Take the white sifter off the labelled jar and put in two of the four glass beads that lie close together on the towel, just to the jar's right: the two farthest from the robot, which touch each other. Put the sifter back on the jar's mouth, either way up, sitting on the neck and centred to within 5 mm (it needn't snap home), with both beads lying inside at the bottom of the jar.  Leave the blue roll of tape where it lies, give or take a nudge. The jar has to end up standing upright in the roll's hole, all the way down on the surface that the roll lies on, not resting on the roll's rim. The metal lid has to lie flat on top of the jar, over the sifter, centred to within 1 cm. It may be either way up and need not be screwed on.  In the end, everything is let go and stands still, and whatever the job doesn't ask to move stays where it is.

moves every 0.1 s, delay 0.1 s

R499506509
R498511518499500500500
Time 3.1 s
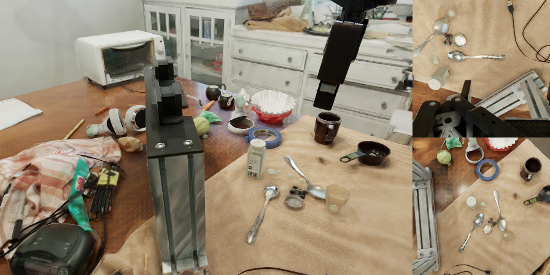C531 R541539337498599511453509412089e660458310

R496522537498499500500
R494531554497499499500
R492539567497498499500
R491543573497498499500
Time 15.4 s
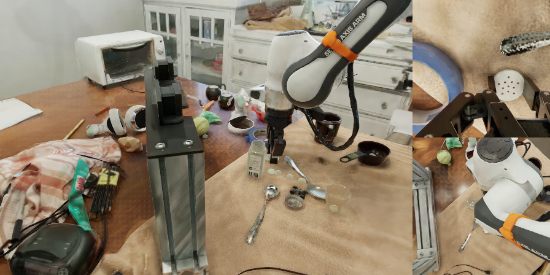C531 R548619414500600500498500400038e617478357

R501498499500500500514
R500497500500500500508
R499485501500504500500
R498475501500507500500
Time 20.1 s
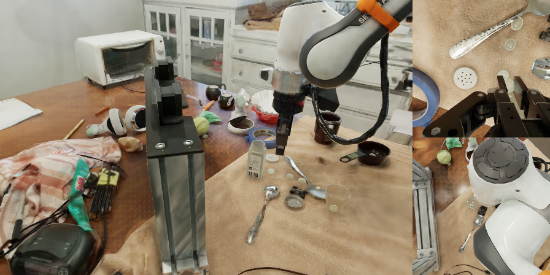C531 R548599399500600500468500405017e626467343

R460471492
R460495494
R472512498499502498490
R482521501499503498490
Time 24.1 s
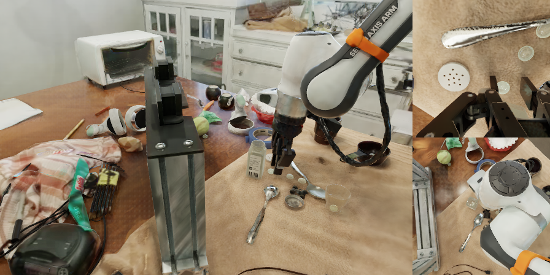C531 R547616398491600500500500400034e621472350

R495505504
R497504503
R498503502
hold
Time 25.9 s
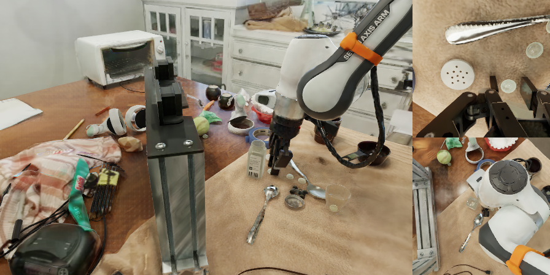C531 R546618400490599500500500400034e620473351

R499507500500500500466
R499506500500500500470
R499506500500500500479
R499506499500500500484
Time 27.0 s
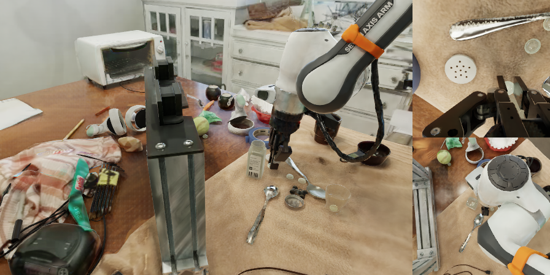C531 R545612400491600499501499400016e622471349

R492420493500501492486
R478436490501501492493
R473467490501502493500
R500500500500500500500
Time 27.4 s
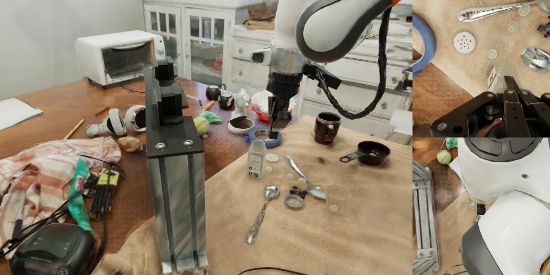C531 R541590398495600499502499400000e629465341

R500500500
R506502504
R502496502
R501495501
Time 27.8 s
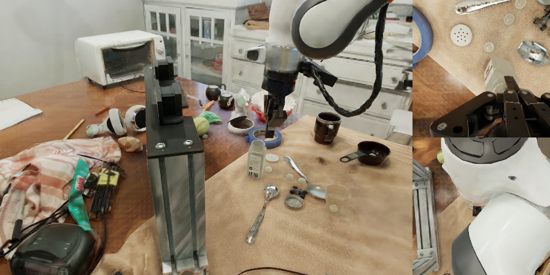C531 R539590397495600499502499400000e628465340

R501495501
R498496501501505499540
R495496501501511498540
R492496501501516498540
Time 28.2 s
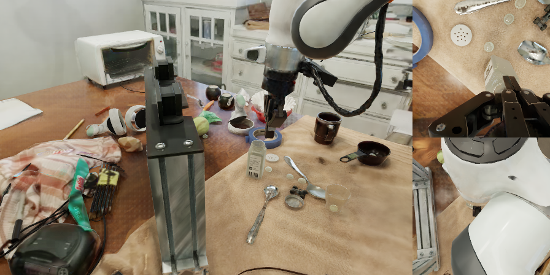C531 R539590398495600499501499400008e628465340

R490498500501518497540
R490500500500519496540
R491502501500520495532
R492504503500521494524
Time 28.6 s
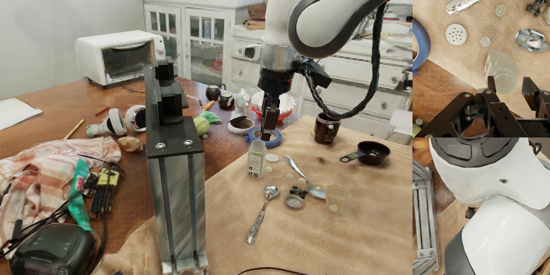C531 R536589397494600499484498401043e627466341

R493505504501523493515
R495506504501517494507
R496507504501511495500
R499509504501506495500
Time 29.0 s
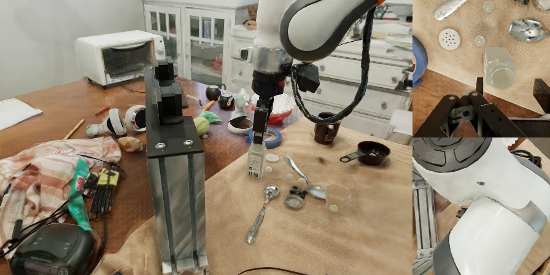C531 R533590396496600499467498406063e624467342

R501509505501503496500
R502510505501502496500
R502510505501502496500
R501510505502502497500
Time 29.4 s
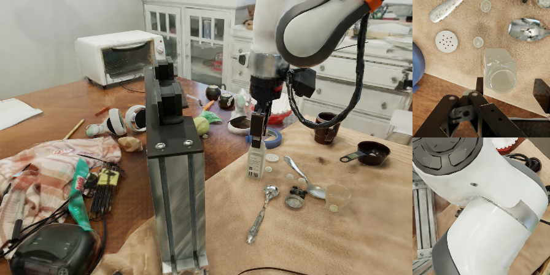C531 R533593396498600499464498407063e622468343

R501510505502502497500
R500510505502502498500
R500510506503502498500
R500510506503502498500
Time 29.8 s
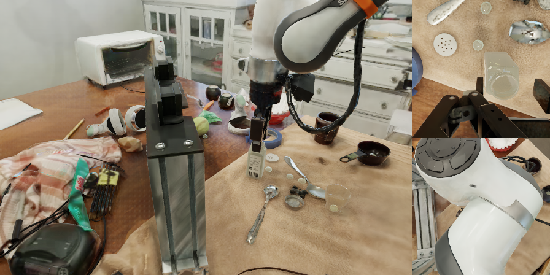C531 R533596396499600498464498407063e621469344

R500511505503502498500
R500511505502502498500
R500511505502501498500
R500508505502501498500
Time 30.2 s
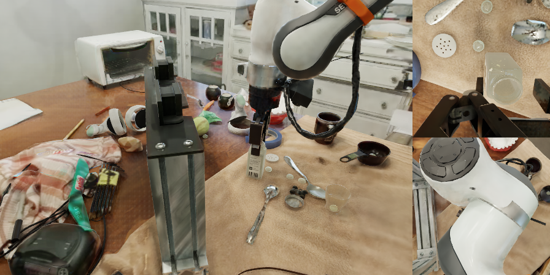C531 R533599396499600498464498407063e620470345

R500505505503501498500
R500502505503501499500
R500501505503501499500
R501501505502502498500
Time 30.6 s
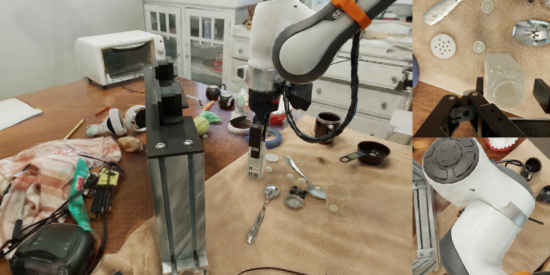C531 R533600396499600498464498407063e619471345

R501501504502502498500
R501501503
R500500502
hold
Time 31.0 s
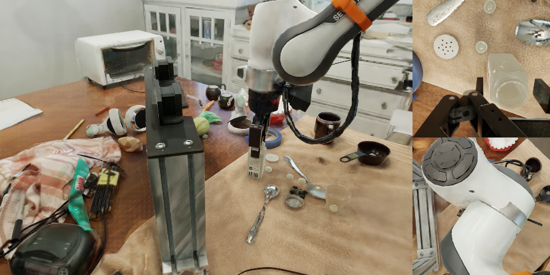C531 R533601397500600500463500407063e619471345

hold
hold
hold
hold
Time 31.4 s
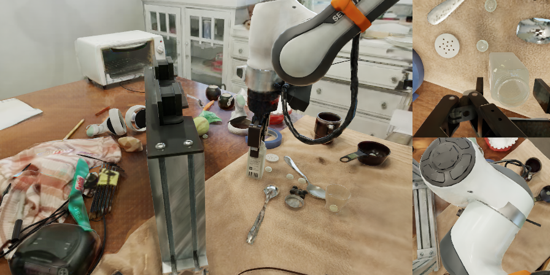C531 R533601397500600501462501407063e618471345

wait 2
R501502499500499500488
R501504499500499500488
R501504499500499500460
R500504499500500500460
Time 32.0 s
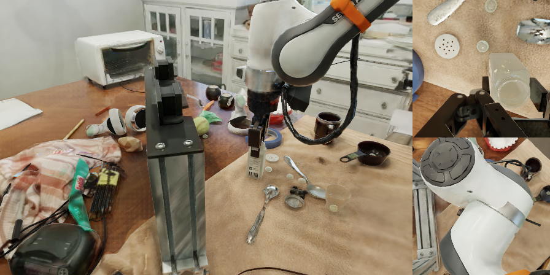C531 R533601397501600500463501407050e618471345

R500502500500500500460
R500502500500500500460
R500490500500501500460
R500478500500502500460
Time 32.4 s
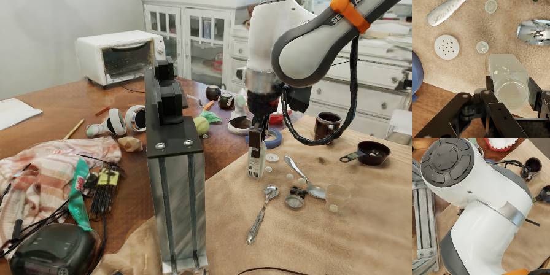C531 R533601397501600500463501407042e618471346

R505461515500505500490
R512446529500507501490
R522452550500508501490
R530465565500509502490
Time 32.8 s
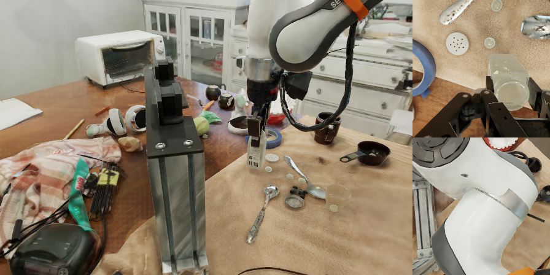C531 R534594403502600501459502409042e620470346

R534482574499508502490
R534493577498507502490
R527502570497505502490
R519508562497504502490
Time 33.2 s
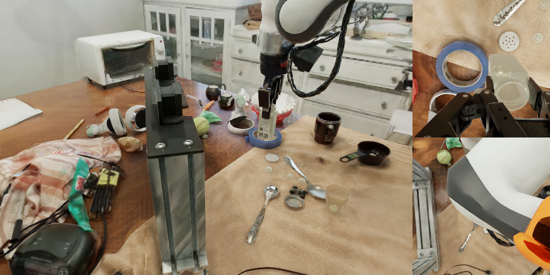C531 R545587425502600503450504414042e623470349

R509514543497503502490
R502518528497501502490
R496514513497500503490
R494507505497499503490
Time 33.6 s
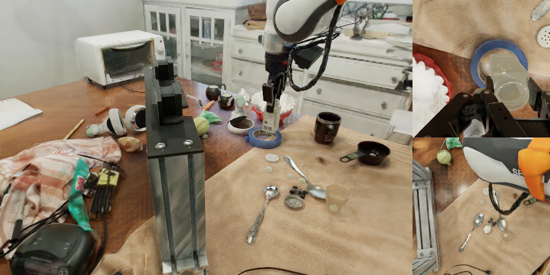C531 R550591439503600502446504416042e621475356

R494501503498499503490
R495497502498498504490
R496496501498498504490
R496496500498499503490
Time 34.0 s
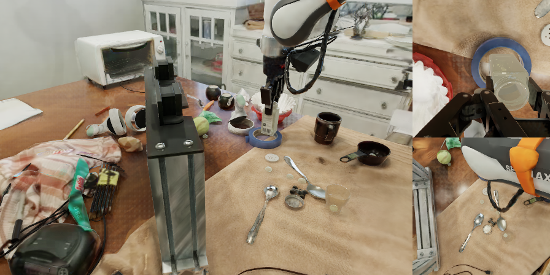C531 R549593440503600502446503416042e620476358

R498497500499499503490
R499498500
hold
hold
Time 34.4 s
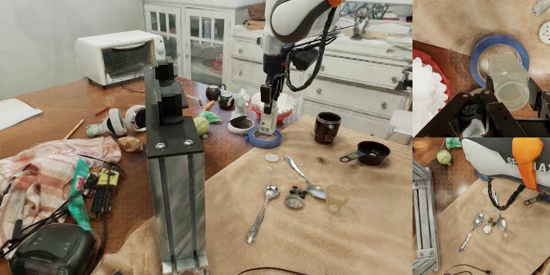C531 R549592440501600500446501416042e620476358

hold
hold
hold
hold
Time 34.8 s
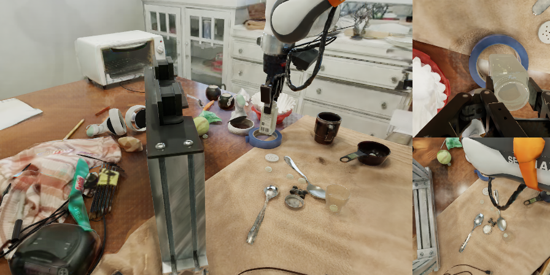C531 R549592440500600500447500415042e620476358

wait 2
R500502500
R501505499
R501508499
R501511499
R501513499
R501515499
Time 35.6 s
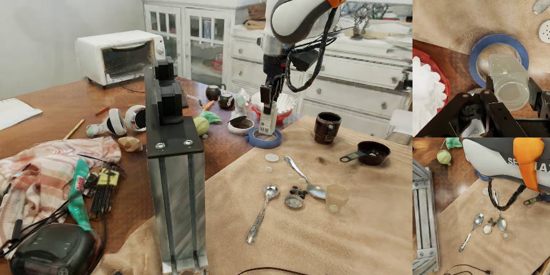C531 R549593440500600500447500415042e620477358

R500516500
R500517500
R500517501
R500517501
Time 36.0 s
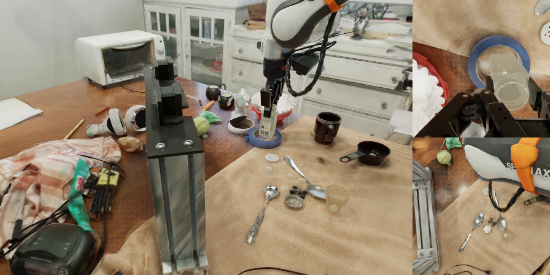C531 R549595440500600500447500415042e620477359

R500516501
R499516500
R499516500
R500516500
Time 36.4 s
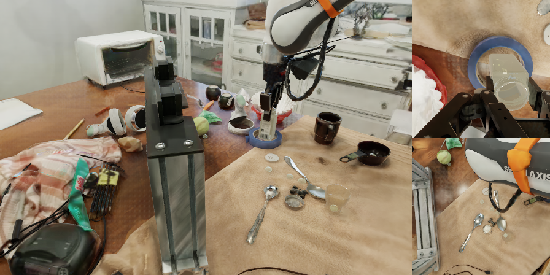C531 R549598440500600500447500415042e619478360

R500514500
R500511500
R500508500500500499521
R500506500500500499521
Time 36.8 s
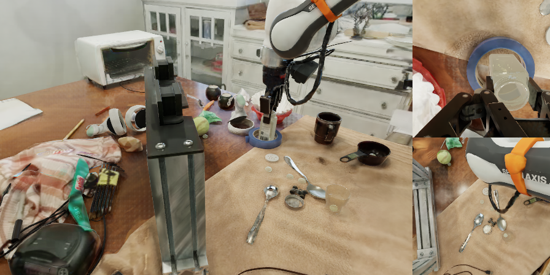C531 R549600440500600500447500415042e619479360

R499505501500500499521
R499504501500500500513
R499503501500500500505
R499502501
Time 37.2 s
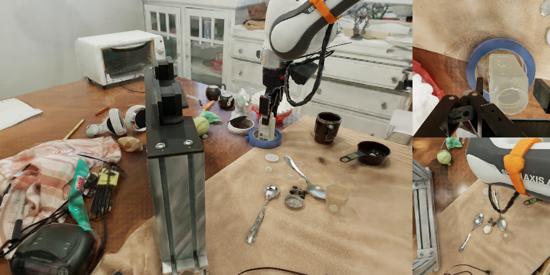C531 R549601440500600500447500415063e618479361

hold
hold
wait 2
R499488501500501500500
R499477502
